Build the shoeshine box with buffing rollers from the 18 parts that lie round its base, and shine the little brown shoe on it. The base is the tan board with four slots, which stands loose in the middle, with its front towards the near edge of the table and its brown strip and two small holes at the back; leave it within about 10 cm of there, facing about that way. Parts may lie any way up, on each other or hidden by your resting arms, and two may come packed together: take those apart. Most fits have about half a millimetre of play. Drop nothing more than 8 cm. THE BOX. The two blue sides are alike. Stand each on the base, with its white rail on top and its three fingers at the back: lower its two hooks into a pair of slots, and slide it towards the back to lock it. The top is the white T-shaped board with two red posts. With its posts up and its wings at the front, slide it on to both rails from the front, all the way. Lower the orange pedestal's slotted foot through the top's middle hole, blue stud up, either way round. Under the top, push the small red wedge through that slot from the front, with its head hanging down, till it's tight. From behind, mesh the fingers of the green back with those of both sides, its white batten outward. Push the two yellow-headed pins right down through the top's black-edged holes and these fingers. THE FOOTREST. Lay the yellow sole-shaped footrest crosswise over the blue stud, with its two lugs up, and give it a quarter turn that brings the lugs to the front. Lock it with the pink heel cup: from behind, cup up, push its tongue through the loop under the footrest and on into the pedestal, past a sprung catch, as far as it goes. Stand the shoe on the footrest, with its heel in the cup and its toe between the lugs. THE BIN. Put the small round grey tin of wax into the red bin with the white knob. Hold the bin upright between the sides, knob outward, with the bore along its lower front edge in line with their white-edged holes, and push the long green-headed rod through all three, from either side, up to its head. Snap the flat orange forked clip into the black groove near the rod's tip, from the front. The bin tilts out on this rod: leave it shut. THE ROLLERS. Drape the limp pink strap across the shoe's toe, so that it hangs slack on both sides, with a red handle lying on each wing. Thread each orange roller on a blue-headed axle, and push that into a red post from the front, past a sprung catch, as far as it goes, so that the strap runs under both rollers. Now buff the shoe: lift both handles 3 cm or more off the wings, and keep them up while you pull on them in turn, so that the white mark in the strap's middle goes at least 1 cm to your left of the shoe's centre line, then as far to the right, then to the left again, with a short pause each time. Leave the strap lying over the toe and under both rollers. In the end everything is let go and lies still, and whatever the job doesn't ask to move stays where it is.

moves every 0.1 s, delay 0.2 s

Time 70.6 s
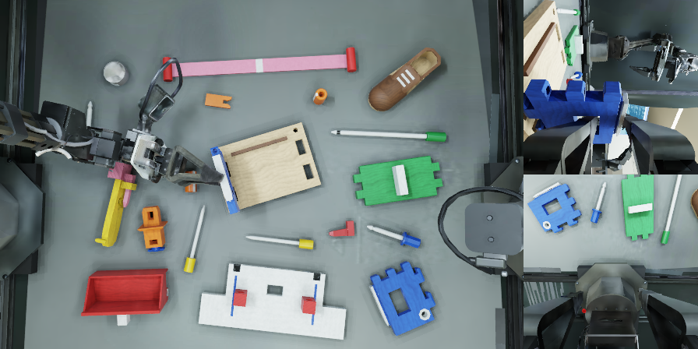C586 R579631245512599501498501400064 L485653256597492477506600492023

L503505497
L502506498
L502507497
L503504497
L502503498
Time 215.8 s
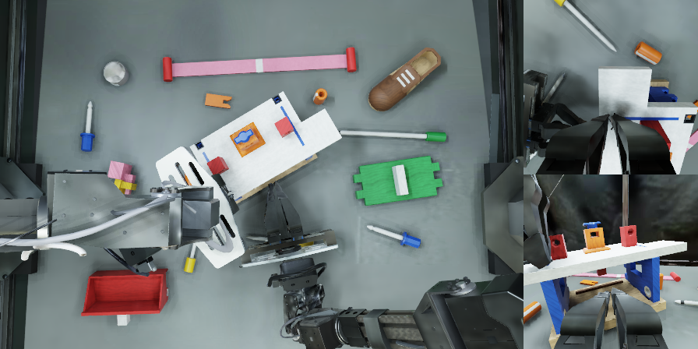C586 R506661257479495598402495479000 L486654253513598511552503415000

R502506491 L480530500499499511500
R501504499 L481529501499499510500
R501502503500501500500 L480530501499499510500
R501503502 L481530500499499510500
R501502501 L481530500499499510500
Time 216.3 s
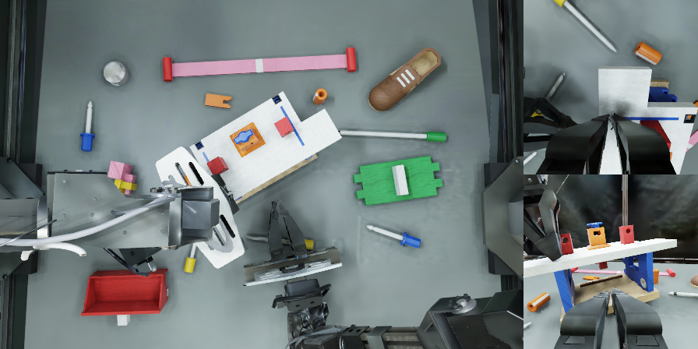C586 R508662252479495598402495479000 L486654253513599511552503415000

R501502501 L480530501499499511500
R501502502 L481530500499499510500
R500502502 L480530501499499510500
R500502502 L480530501499499510500
R501502501 L481529501499499510500
R500502501 L481529500499499510500
R500502501 L480530501499499511500
L480530501499499511500
R500502500 L480530501499499510500
R501502501 L481530500499499510500
L481530500499499510500
L480530500499499511500
L480530501499499510500
L480530501499499510500
L481530500499499510500
L481529501499499510500
L480530500499499511500
L480530501499499511500
R501503501 L481528501499499510500
R500506502501501500500 L482527501499499510500
R500505502 L485524502499499509500
R500502502 L488521502499499508500
R499498499 L491518504499499507500
R499495498 L494516504500500506500
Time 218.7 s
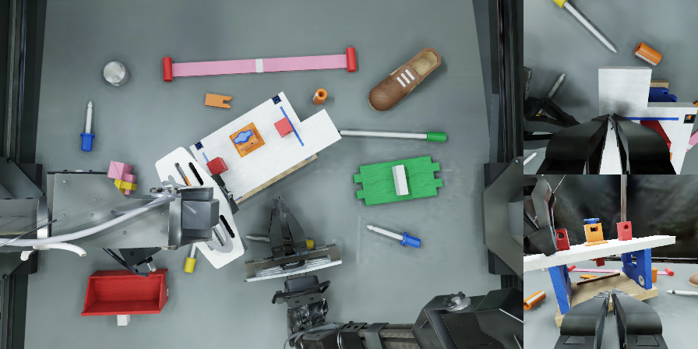C586 R508663253480494598402496480000 L485654253513599511552503415000

R501485493 L494515504500500506500
R502477489 L494514503500500505500
R503466485 L496511503499500504500
R504462483 L497509503499500503500
R505465484 L498506503
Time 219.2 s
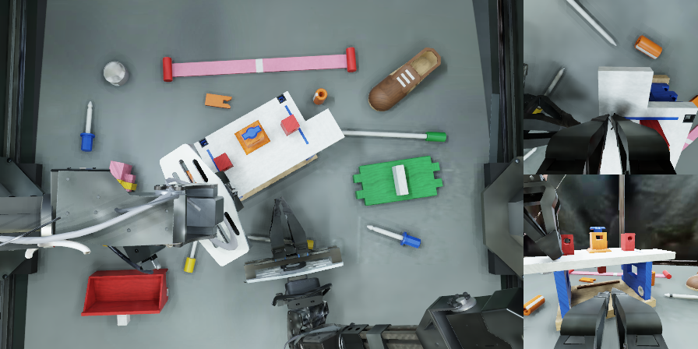C586 R509660252482494598402496481000 L487653254514598512552503415000

R504470487 L497503502500499501500
R503480491 L497495502500499501530
R502489493 L497487501499500501530
R500493497 L497480500499500501521
R499495498 L499474502
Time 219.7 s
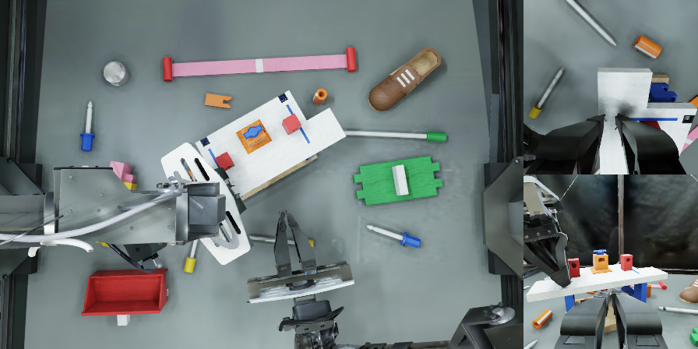C586 R510649247481493598402495481000 L487652254512599511552503415026

R499495498 L500475502
R499494498 L500477502
R499494498 L500485502
R499495498 L500491502
R499495498 L500497502
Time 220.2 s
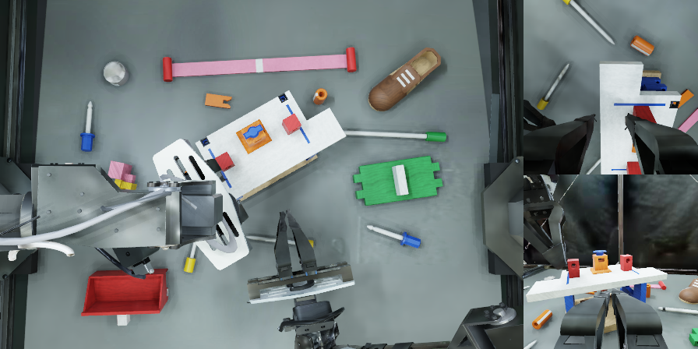C586 R510649247481493598402496481000 L487644254512599511552503415029

R499496498 L499501500500500501500
R500496498
R499496498
R499496498
R500496498
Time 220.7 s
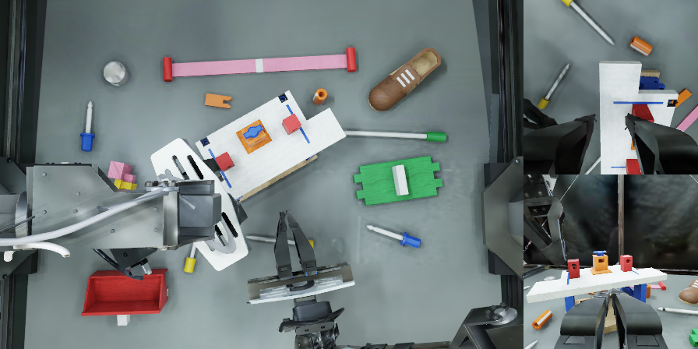C586 R510649247481494598402496481000 L486643254511599511552503415029

R499496498
R499496498
R499496498
R499496498
R500497498
R500498498
R500499498
R500499498
hold
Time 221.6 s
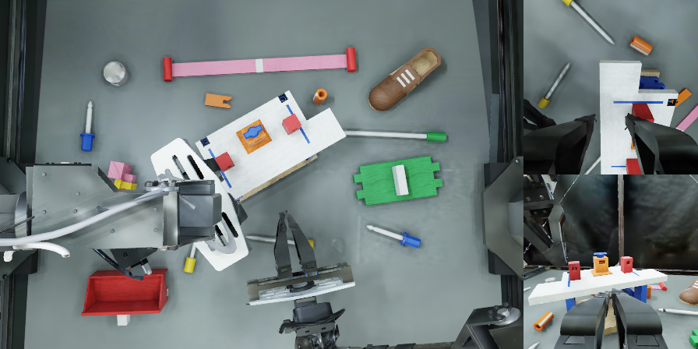C586 R510648247481494598402495481000 L487643254511599511552503415029

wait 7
R500508504499493501500 L500496503499492498511
R502517509500487502500 L500492505498484496511
R503527512501483501500 L499491506496473494506
R504532514503482500500 L497490507495465493500
R502530518503483500500 L496491506494461493500
R501529522504486499500 L496492505493460494500
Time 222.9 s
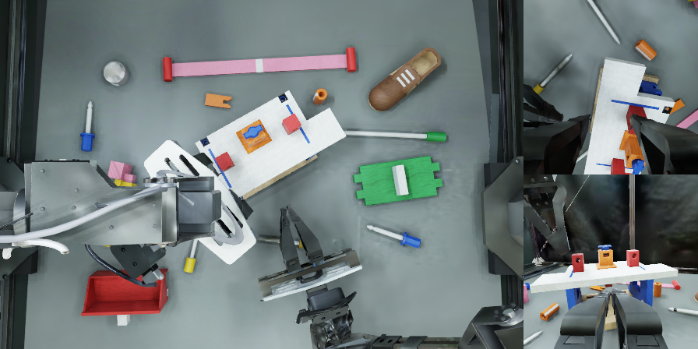C586 R510653250466493594406493465000 L486643255512599511571499429039

R497520526503492498500 L495494505493459495500
R493513527502497498500 L496494505492458494500
R489505527500500499500 L499492504492458493500
R487500526499500500500 L501491505492458493500
R488500525 L501492505492459493500
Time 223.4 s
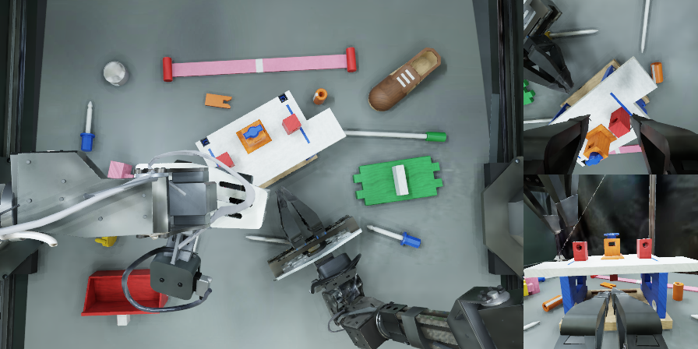C586 R508659258451489586414493450000 L485641257514598510598487487039

R489499523 L501492505492459493500
R493499516 L501495505492459494500
R496500509 L501497505492458495500
R499502503500501501500 L502498505492458495500
R500502501501501501500 L502499505492458495500
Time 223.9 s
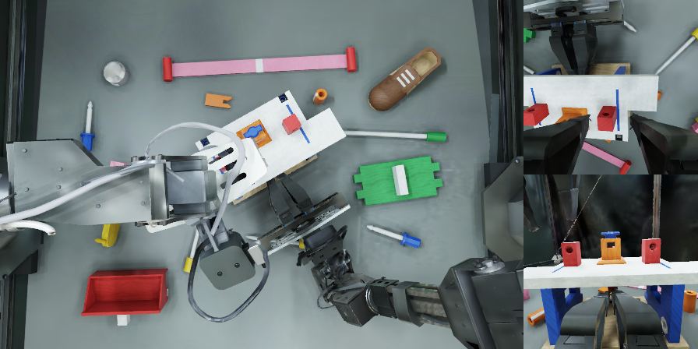C586 R504659266450490586414493450000 L484641258515598509584482551039

R501503501 L502499505492458495500
R501504501 L503499506492459495500
R501505501 L502501506492459496500
R501505502 L502501507492458496500
R500505501 L502503507492458496500
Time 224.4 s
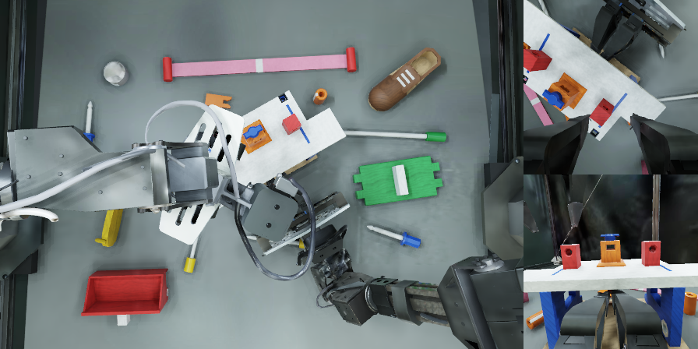C586 R504658266451489586414493450000 L484641258516598508533487594039

R500505502 L502503507492458496500
R500505501 L500507506493462498500
R501506501 L498509506494466499500
R501505501 L498508506496474499500
R501505501 L498507504497481500500
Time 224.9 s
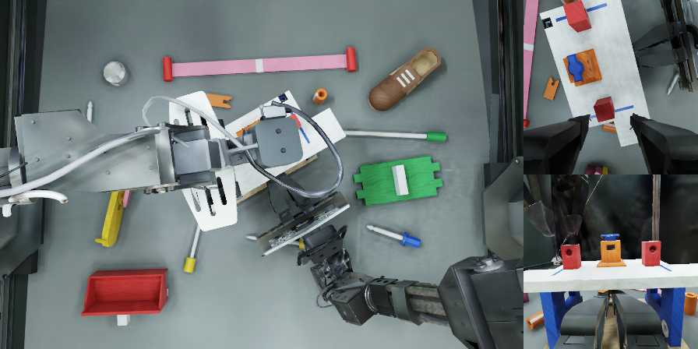C586 R504658266451489586414493450000 L485643260515599506470499595039

R501505502 L498505502498490500500
R501506501 L498504502499495500500
R500505501 L499502500
R501505501 L500499499500500500500
R501505501
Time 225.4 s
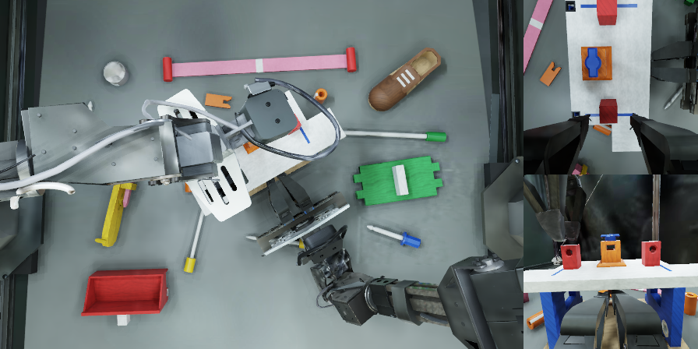C586 R504658266451489586414493450000 L485644261515599506451502587039

R501505502
R501506502
R501505501
R500504501
R501504502
R501505501
R501505502
R500504501
R501504501
R501504501
R501504501
R501504501
R501504501
R500503501
R500502501
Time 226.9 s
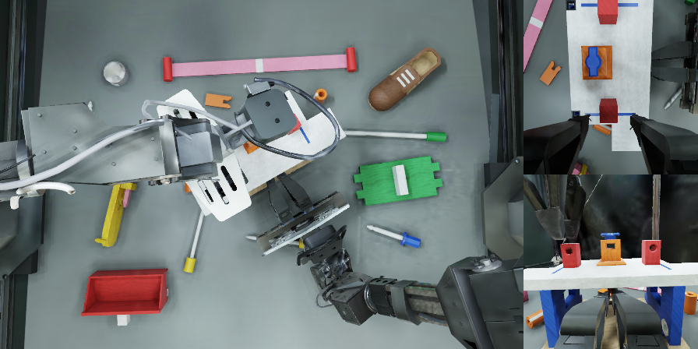C586 R504659266451489586414494450000 L485644261515599506450502587039

hold
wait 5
L500510501
L500521501500499501500
L499525502
L498525503
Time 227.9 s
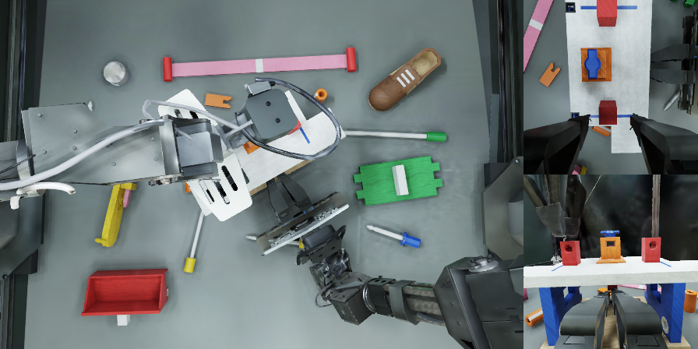C586 R504660266451489586414493450000 L486645261516599506451503587039

L498522503
L497520503
L496515502
L495510502
L497505501500500501460
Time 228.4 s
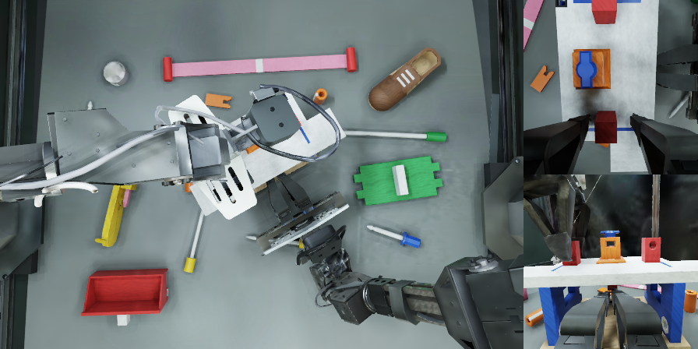C586 R504660266451489586414493450000 L487652261516599506451503587039

L498504500500500501460
L499502500500500501475
L499502500500500501480
L498503500500500501480
L499502500500500501480
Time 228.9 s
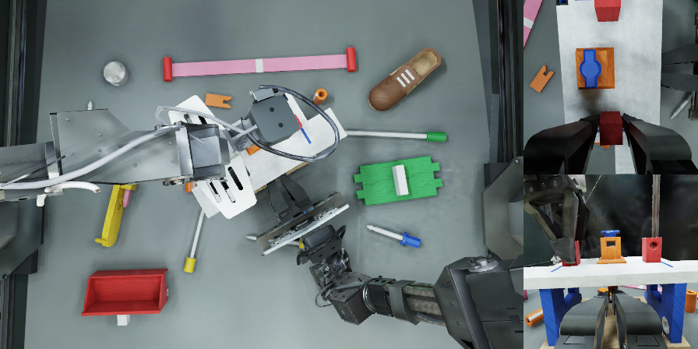C586 R504660266451489586414493450000 L486653262516599506451502587020

L498505500
L497508500
L493512499499500504490
L489517498499500506490
L487520497498500507490
L484524497498500509490
L483526496498499510490
L480530496498499511490
L481530497498500511490
L482529495498500510490
L481529496498500510490
L481529496498500511490
L482529495498500510490
L481529496498500510490
L481529496498500510490
L481529496498500511490
L481529496498500511490
R498496502 L481529496498500511490
R495492503500499501500 L481529496498500511490
R494492506 L481529496498500510490
R494491506 L481529496498500511490
R494492506 L481529496498500510490
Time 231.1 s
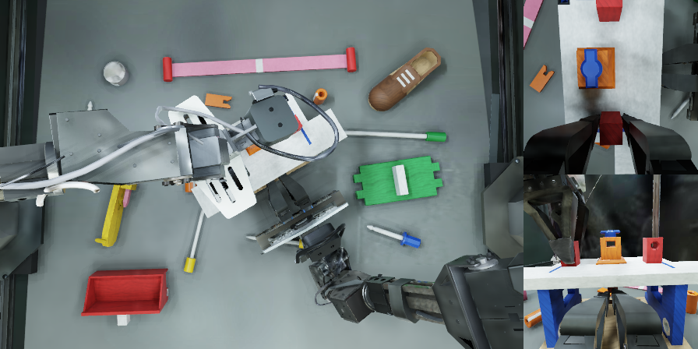C586 R503660267451489586414494450000 L486653262516599506450503587020

R494492505 L481529496498500510490
R496492506500500502500 L481529496498500510490
R498492507500501502500 L481529496498500511490
R499492509500502502500 L481529496498500511490
R500492510499503502500 L481529496498500510490
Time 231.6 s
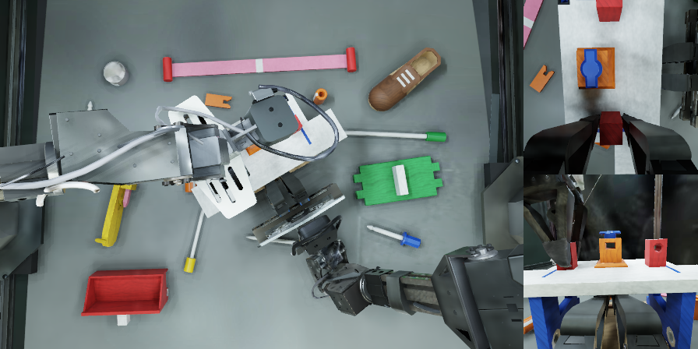C586 R502659270450489586414494450000 L486653262516599506450503587020

R501492513500504502500 L481529496498500510490
R502492514500504502500 L482529496498500510490
R502492515500504502500 L481529496498500511490
R503492518500505502500 L481529496498500511490
R504492521500506502500 L481529496498500510490
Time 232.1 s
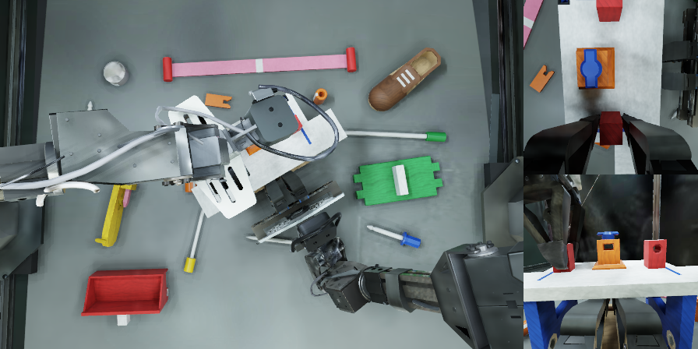C586 R502659271451489587413493450000 L486653262516599506450503587020

R505492524500506502500 L481529496498500510490
R504492523500506502500 L481529496498500511490
R504492522500506502500 L481529496498500511490
R504492523500506502500 L481529496498500511490
R504492523500506502500 L481529496498500511490
R504492522500506502500 L481529496498500511490
R505492523500506501500 L482529496498501510490
R504492522500506502500 L481529496498500511490
R504492522500506502500 L482529496498500510490
R501494507500502501500 L481529495497500510490
R497496492500498501500 L482529495497499510490
R504499481500498500500 L482529495498500510490
R510501471500497500500 L482529497498500510490
R515499461 L486524496498500508490
R518497456499497500500 L489519497498500506490
R521492457493489501500 L491516498499500505490
R524487459486481503500 L493512499499500504490
R521484468478475504500 L497506499500500501490
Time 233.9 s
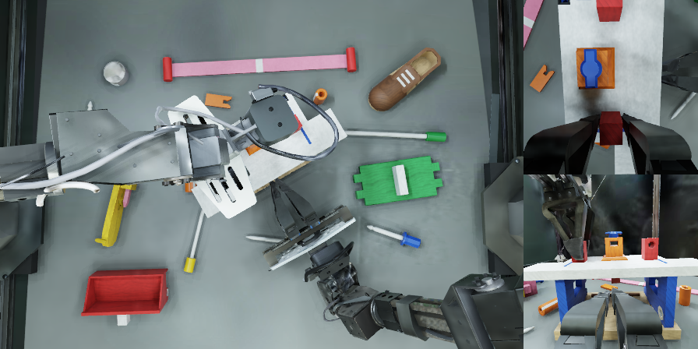C586 R507659259448490585415493447000 L486653262516599506450503587020

R516483476473472505500 L501499500500500499490
R515483484468474505500 L497502502500501501490
R515485488467477504500 L492504504
R516488489465480503500 L493504505500502502490
R518491491463482502500 L493505506500504502490
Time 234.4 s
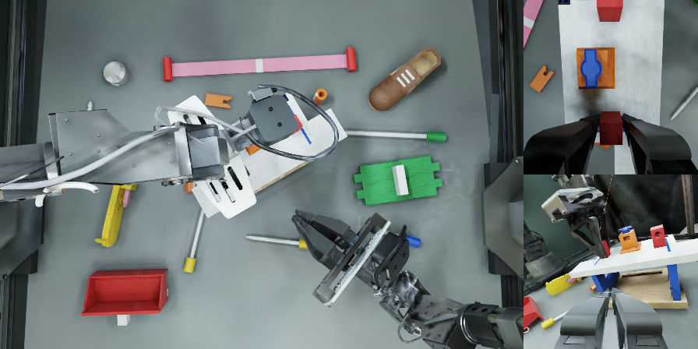C586 R513654248421512560440461430000 L486653262516598506450503587020

R519493490462484501500 L493505507500505502490
R521496491462486499500 L492505508500506502490
R523500491462489495533 L493504509500507502490
R524500492462491493533 L493504510500508502490
R526501493463495487524 L493504510501509502490
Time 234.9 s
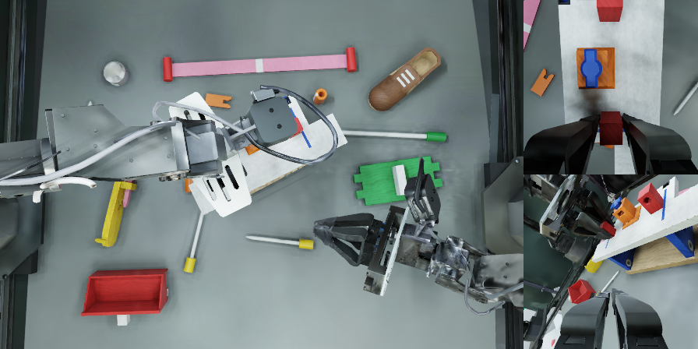C586 R520651243409537522458418462009 L486653263517599505457503590020

R527501494465499482505 L494504510501509501490
R530503494471501476500 L494504510500510501490
R531503495476503473500 L495504510500510501490
R527501491484503474500 L496503511501510501490
R519503496496501480500 L497502508501506501490
